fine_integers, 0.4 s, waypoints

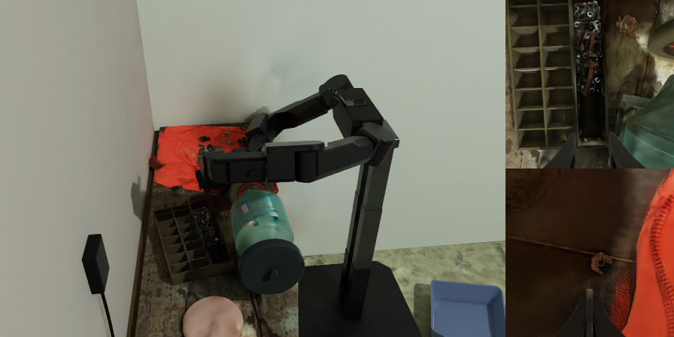R 507 -30 14, 41 7 -91, 15 -99 0, 4. L 550 289 262, 8 -36 -93, -98 -20 0, 24. Camera 559 1501 1177, -10 -82 -56, -99 12 0
50669,-3005,1357,-30255,-2325,-6646,420,55013,28912,26234,22276,-18117,4328,2444

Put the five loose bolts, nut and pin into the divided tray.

50646,-2602,6204,-30158,-2477,-6576,0,55030,28917,26210,22285,-18111,4329,2580
